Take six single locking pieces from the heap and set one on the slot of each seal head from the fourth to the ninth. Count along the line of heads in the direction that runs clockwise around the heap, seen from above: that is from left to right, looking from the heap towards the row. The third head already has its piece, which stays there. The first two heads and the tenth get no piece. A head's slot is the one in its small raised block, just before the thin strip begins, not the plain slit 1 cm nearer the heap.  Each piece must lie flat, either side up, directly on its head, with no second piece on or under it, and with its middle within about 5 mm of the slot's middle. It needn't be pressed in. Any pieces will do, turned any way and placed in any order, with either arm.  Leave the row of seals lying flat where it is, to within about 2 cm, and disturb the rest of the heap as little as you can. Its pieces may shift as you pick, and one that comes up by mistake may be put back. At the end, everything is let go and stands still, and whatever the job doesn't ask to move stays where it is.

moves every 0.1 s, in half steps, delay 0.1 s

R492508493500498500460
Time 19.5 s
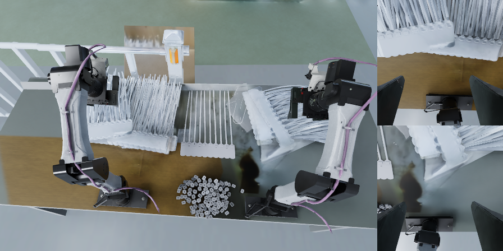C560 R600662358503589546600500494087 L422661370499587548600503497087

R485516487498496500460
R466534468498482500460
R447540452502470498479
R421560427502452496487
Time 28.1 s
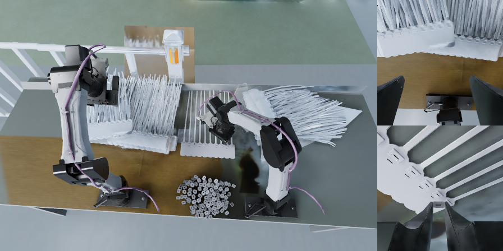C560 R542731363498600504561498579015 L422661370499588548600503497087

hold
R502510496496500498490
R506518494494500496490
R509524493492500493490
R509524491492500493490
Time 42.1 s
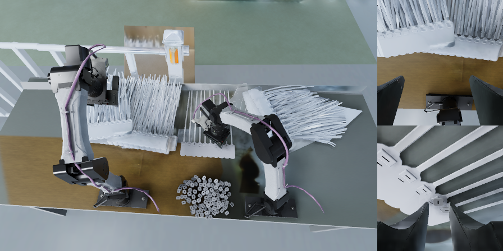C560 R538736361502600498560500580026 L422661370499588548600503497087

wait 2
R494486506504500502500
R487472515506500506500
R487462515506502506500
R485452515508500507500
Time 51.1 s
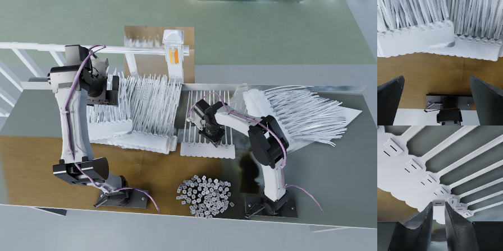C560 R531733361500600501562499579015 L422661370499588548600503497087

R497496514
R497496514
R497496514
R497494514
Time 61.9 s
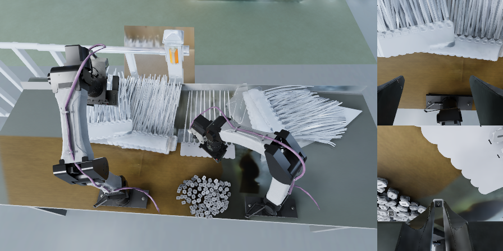C560 R528725345500600501569499572011 L422661370499588548600503497087

R468518624504478504490
R475530599504482504490
R488530557500488502490
R492526538502492504490
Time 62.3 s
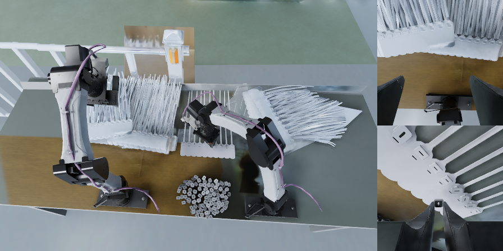C560 R525732360501600500561499579011 L422661370499588548600503497087

R492510526502496504490
R495500520
R497498516
R497496516
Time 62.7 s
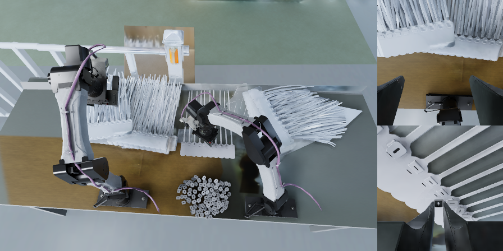C560 R524733361500600501559499580011 L422661370499588548600503497087

R497494516
R497494516
R497496512
R498498506
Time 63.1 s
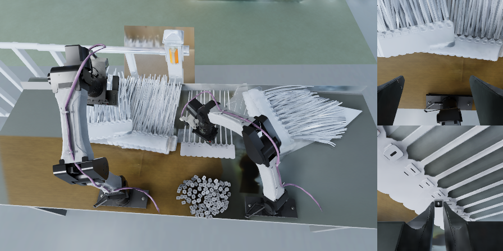C560 R524732363499600502560499580011 L422661370499588548600503497087

hold
hold
hold
hold
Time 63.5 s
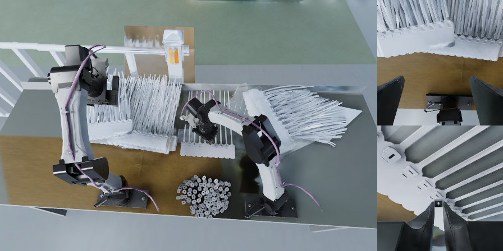C560 R524733363499600502560499580011 L422661370499588548600503497087

R502506496498500500490
R505512492496502498490
R507516490494500496490
R509520489492500493490
R507518490494500496490
R504514494
R502506496
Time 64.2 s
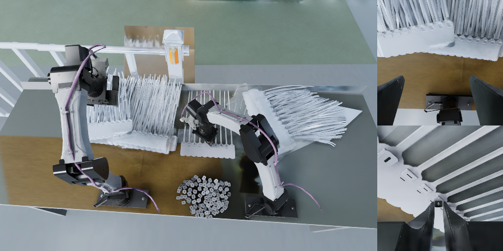C560 R525735362501600499560500580011 L422661370499588548600503497087

R504504494
R504506494
R504504494
R504504494
R504504494
R504506494
R504504494
R504504494
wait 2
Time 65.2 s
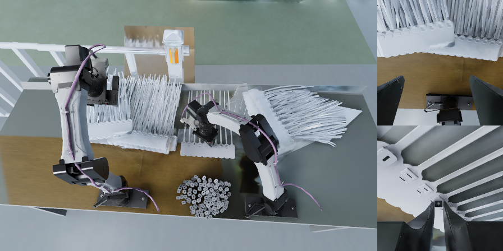C560 R525736361502600498560500580011 L422661370499588548600503497087

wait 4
R493486508504502502490
R487472515506502504490
R487460515506500504490
R487450517508500505490
R489464513508500507490
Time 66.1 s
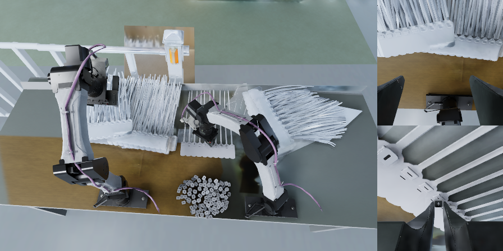C560 R525734362502600498560500580011 L422661370499588548600503497087

R491478509508502507490
R493482508508500507490
R493486508508500507490
R496482504508500505490
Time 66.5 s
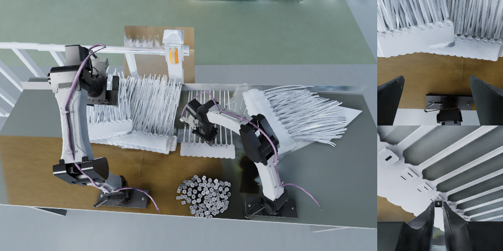C560 R524735362501600499560500580011 L422661370499588548600503496087

R496478504506502504490
R496476504506502504490
R496474506506500504490
R496474506506500504490
R496474506506502504490
R496476506506502504490
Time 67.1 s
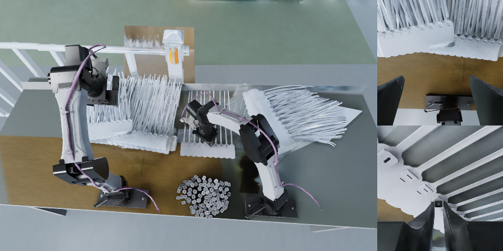C560 R524735362501600499560500580011 L422661370499588548600503496087

R496482504504500504490
R498490502
hold
hold
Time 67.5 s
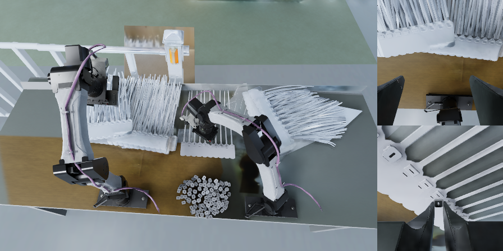C560 R524733363499600501560500580011 L422661370499588548600503496087

hold
R500506498498500498490
R502512498
R502516496496500496490
R504522494494500496490
R504524494494500496490
R504526494494500494490
R504526494494500494490
R504526494494500494490
R504526494494500494490
R504526494494500494490
R504524494494500496490
R502520496496500496490
R502510498
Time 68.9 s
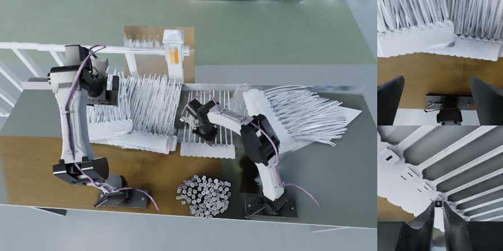C560 R525735362501600499560500580011 L422661370499588548600503496087

hold
hold
hold
R500500500500500500514 L500500500500500500460
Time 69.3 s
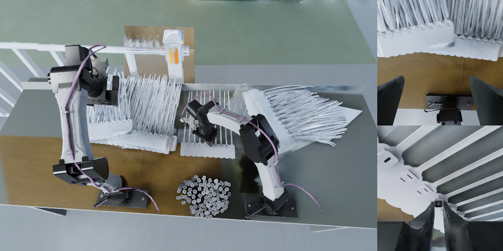C560 R525735362501600499560500580011 L422661370499588548600503496087

R500500500500500500512 L500500500500500500460
R500502500500500500510 L500500500500500500460
R500500500 L500500500500500500472
R500500498 L500500500500500500481
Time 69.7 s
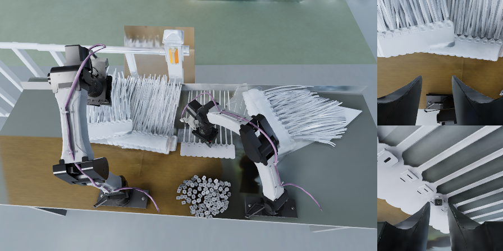C560 R525735362501600499560500580022 L422661370499588548600503496026

L500500500500500500495
hold
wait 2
R494488506502500502500 L509506493500502500500
R487474513506500504500 L517512483498504500500
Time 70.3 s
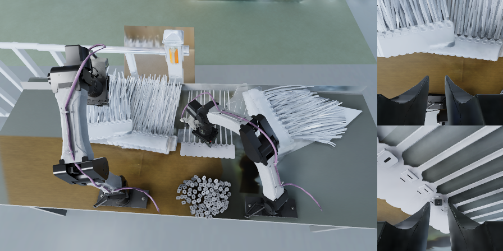C560 R525735362501600499560500580022 L422661370499588548600503496021

R487462513506500504500 L541530459494516500500
R487452515506500506500 L562540440494528500500
R487434515507506509500 L588556414492540501500
R489416515509514509500 L603568399490550501500
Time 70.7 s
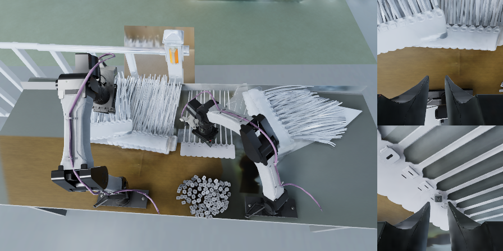C560 R525733362502600498560501580022 L432668362505590543599502483021

R499380512513528513500 L609578391488554503500
R509350511517542515500 L607580391486552505500
R540330507521552517500 L605582393486548507500
R560328504525560520500 L603584393486544507500
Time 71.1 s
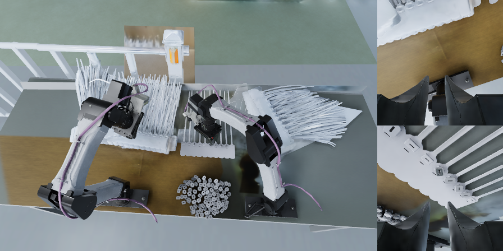C560 R528718360502600498572500569022 L453682342518593531584501446021

R593354490525562518500 L601584392487540509500
R614382477523562514500 L599584392487538511500
R635416461517560509500 L597586394487536513500
R645438457516560507500 L599590396487536515500
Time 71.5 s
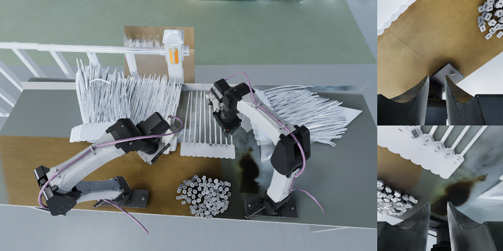C560 R546699358496600508591501542022 L472695323523596518561500421021

R649450460516558503500 L595598396489536517500
R651452460518558503500 L591602396491538519500
R647456460518554501500 L581608403493540520500
R643458457518550499500 L572614413493540520500
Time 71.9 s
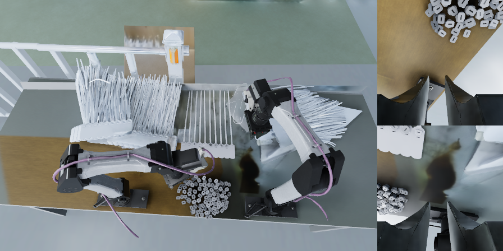C560 R571693352497599516600501508022 L491711306519598507537500407021

R619464462516540497500 L549608431495536520500
R598470466512530497500 L528598448495532518500
R566478474508514497500 L508572468497524512500
R545484479506504496500 L497554482497516510500
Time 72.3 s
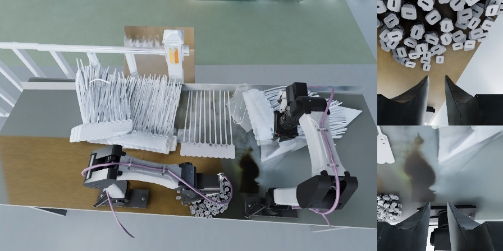C560 R590689348503598522599501484022 L500728297512599503520500402021

R523486483504496496500 L491532491498508506500
R511486487504494498500 L488520493498504506500
R505486488504494498500 L488514493498504506500
R503486490506496498500 L490510493
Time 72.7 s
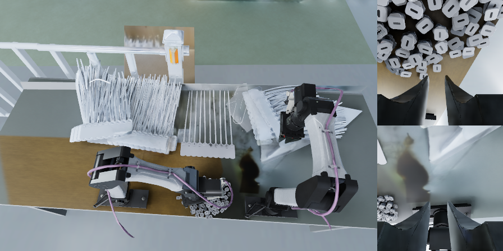C560 R591689348503598521599500484022 L500730297512599502518500402021

R503486490506496498500 L490510493
R503486490506498498500 L490510493
R503490492 L490510495
R502494496 L492508495
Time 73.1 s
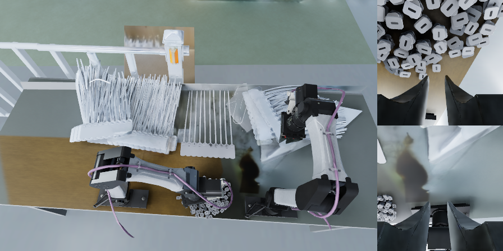C560 R592688347504597524599500485022 L499731296510599502517500402021

L496504498
hold
hold
hold
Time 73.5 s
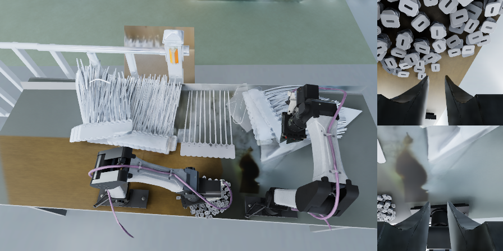C560 R592688347504597524599500486022 L499731296510600501517500401021

L494514498500498506500
L488528495499498512500
L484540497499498518500
L484540497499498518500
L488530499499498512500
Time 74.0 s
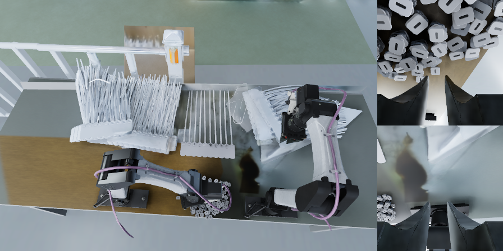C560 R592688347504597524599500486022 L496737295499600501516501401021

L492520499499498508500
L498508500
L498508500
L498508500
L498508500
L498508500
L498508500
L498508500
L498508500
L498508500
L498508500
L498508500
L498508500
L498508500
L498508500500498504486
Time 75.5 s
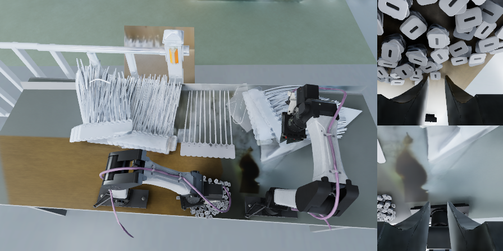C560 R592688347504597524599500486022 L495738295498600501516501401017

L498508500500498504486
L498508500500498504493
L500508500
L500508502
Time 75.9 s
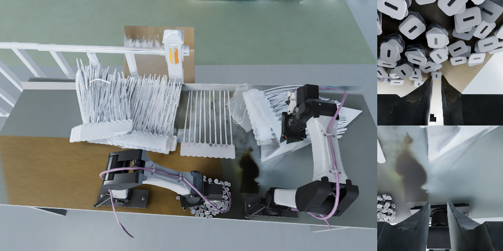C560 R592688347504597524599500486022 L495738295498600501516501401011

L500508502
L500508500
L500508500
L500508502
L500508502
L510496501500498498490
L520486499500498494490
L520474499500498494490
L520464501500498494490
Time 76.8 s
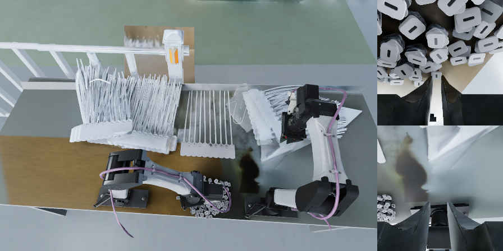C560 R592688347504597524599500486022 L495738295498600501516501401011

L524442508501496492490
L527426514501492490490
L542420555501486486490
L552420596501482482490
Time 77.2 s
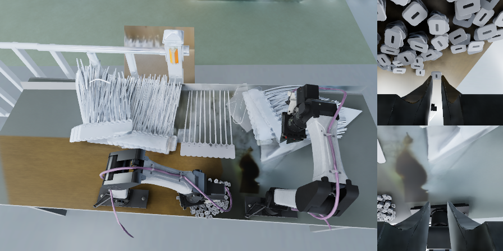C560 R592688347504597524599500486022 L495732296493600500518501402011

L557438636503478482490
L554460652505482486490
L550480660507484492490
L541494661506486498490
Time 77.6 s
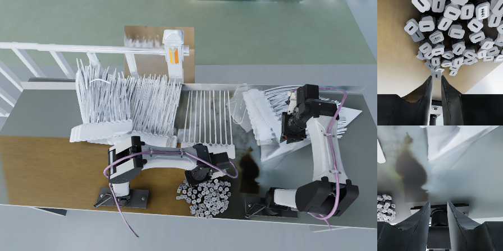C560 R592688347504597524599500486022 L504727322498600499535500406011

L541492663506486496490
L547486665507486492490
L547486661509486491490
L546490657509486493490
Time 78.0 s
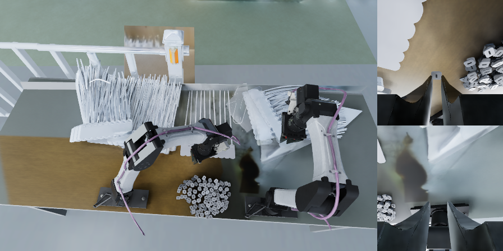C560 R592688347504597524599500486022 L511728347499600500544500410011

L535502631508488495490
L529516608508488495490
L515516569508492497490
L507514545506496496490
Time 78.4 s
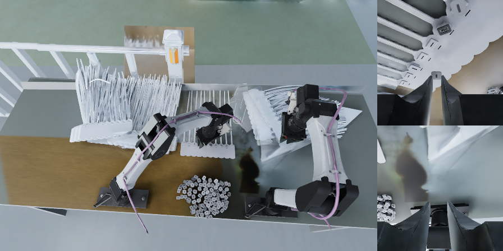C560 R592688347504597524599500486022 L515733360500600500549500413011

L502498528506498498490
L504490526506498496490
L502488526506496496490
L502486526506496496490
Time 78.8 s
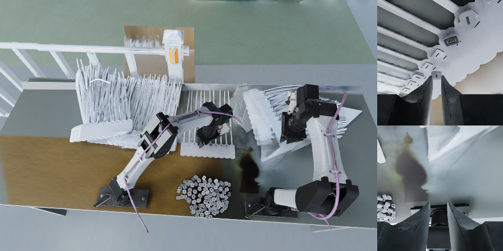C560 R592688347504597524599500486022 L515734360499600500549500413011

L502486526506496496490
L502486526506496496490
L501488522506498496490
L499492514
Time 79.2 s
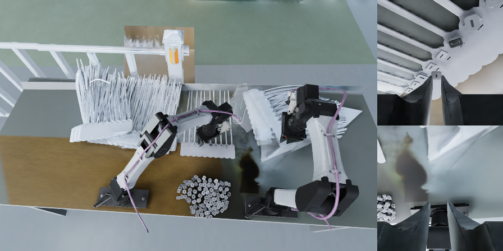C560 R592688347504597524599500486022 L515733363500600501550501413011

L502494506
L504494504
L504494502
L502496500
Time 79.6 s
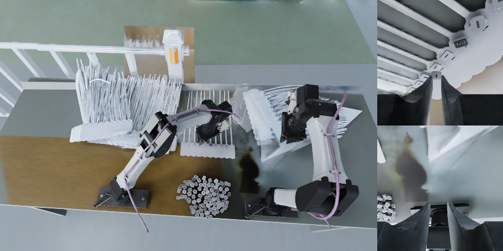C560 R592688347504597524599500486022 L515733364501600502550502413011

hold
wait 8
L496504498500500504490
L492510497500500506490
L490516497497500508490
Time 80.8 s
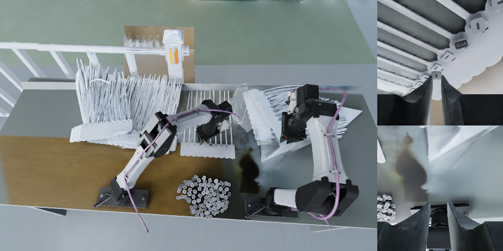C560 R592688347504597524599500486022 L515733364501600503550502413011

L488522495495498510490
L490524493495500510490
L492528493495500508490
L492528495495500508490
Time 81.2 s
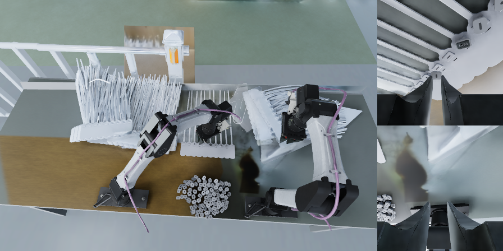C560 R592688347504597524599500486022 L515733364500600504550503413011

L490528493493500510490
L491528491493500510490
L492528493495500508490
L492526493495500508490
L491526491493500508490
L492524493495500508490
L496516496
L498504500
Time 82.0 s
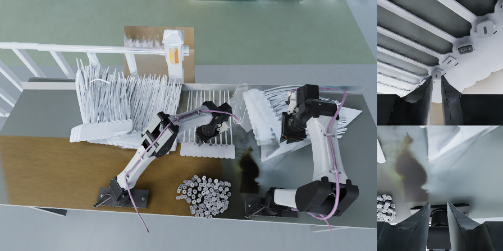C560 R592688347504597524599500486022 L514737364497600502550503413011

hold
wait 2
L502498500500500498514
L502498500500500498512
L502498500500500498510
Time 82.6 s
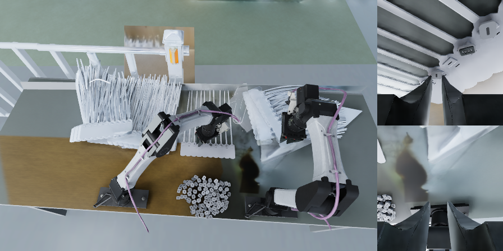C560 R592688347504597524599500486022 L513737364496600501550503413022

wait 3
L506482504502500496500
L513468509505500492500
L515458509505500492500
L517450511505500492500
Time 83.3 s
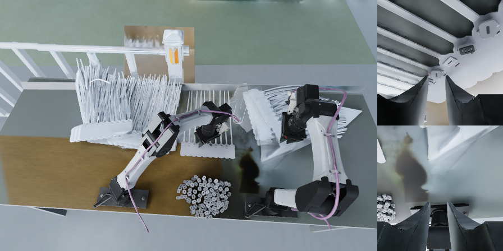C560 R592688347504597524599500486022 L513736364496600501550503413022

L510438495507504490500
L505430480507508490500
L483432431507520490500
L470440384507530488500
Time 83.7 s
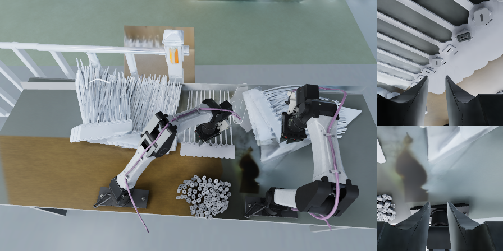C560 R592688347504597524599500486022 L511728358497600502546503411022

L460460347505538488500
L455478335503542490500
L445492332501540492500
L443498332499540492500
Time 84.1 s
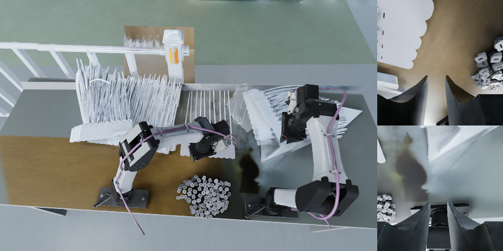C560 R592688347504597524599500486022 L502726330501600504523504403022

L449498338499536490500
L456498345499532488500
L464512373497524488500
L471524398497518490500
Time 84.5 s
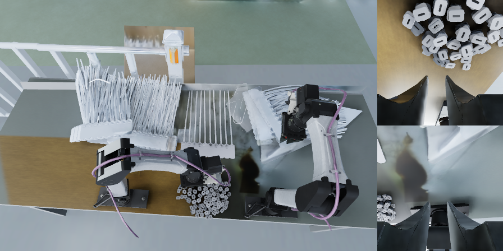C560 R592688347504597524599500486022 L496727308506600504502504400022

L480530439496508494500
L486528463
L495514484498496496500
L497504490498496496500
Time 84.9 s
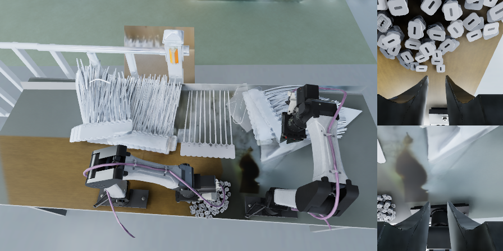C560 R592688347504597524599500486022 L493732301508600503497503400022

L499500492
L499498492
L501498492
L501498492
